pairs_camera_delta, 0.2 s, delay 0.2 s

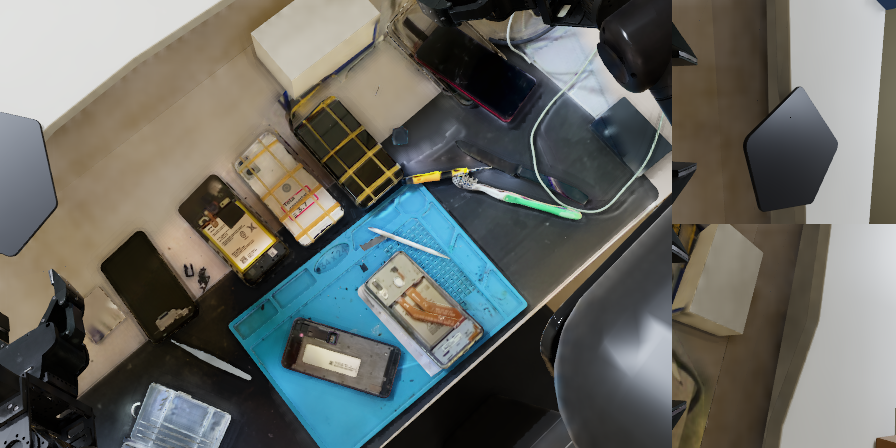R 123 -306 828, -69 -29 66, 54 -82 20, 96. L -337 80 747, -39 -65 66, 85 -52 -2, 72. Camera 935, 0 -18 -98

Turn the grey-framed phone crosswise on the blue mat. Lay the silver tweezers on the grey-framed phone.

R: position x=-13 y=+65 z=+4 rotation rx=-5.3 ry=+1.5 rz=-0.1 grip=+1 | L: position x=+21 y=+6 z=+9 rotation rx=+4.9 ry=+6.6 rz=-10.3 grip=-1
